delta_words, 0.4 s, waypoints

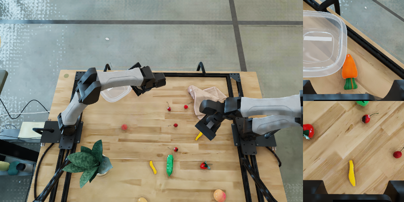R 267 962 297, -32 92 -23, -70 -7 71, 35. L -67 959 518, -31 78 54, 78 -11 61, 46. Camera 1035, -1 91 42, 100 1 0

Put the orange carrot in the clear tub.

R left 1 up 1 tipaway 0 close 1 L left 13 down 55 away 10 tipnear 7 ccw 1 tipleft 2 open 1
